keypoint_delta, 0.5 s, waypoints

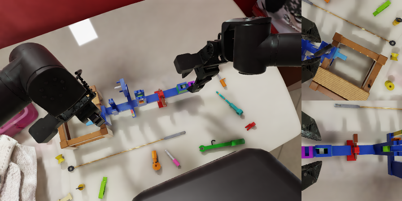R 135 799 270, -28 96 -8, -30 0 95, 43. L -184 724 131, 0 100 0, -70 0 72, 32. Camera 942, 0 97 24, 100 0 0

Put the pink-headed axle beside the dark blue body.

R500477479494499506512504490 L491473492504500498506500514
